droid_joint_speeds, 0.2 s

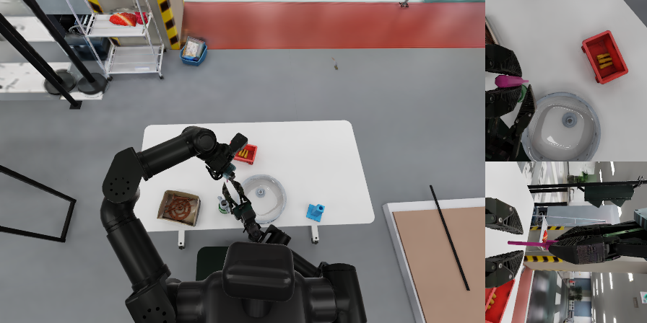R joints 0 -21 52 -110 -8 0 -28, 428 81 187, 90 43 0, 43 -90 0, 25. L joints -114 30 -109 -91 150 65 46, 438 83 246, 12 -6 -99, -63 -77 -3, 14. Camera 69 41 1227, 41 -2 -91, -2 -100 2

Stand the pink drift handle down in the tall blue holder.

[-0.03, 0.02, 0.00, 0.04, 0.00, -0.01, 0.01, 1.00, 0.00, 0.00, 0.00, 0.00, 0.00, 0.00, 0.00, 1.00]
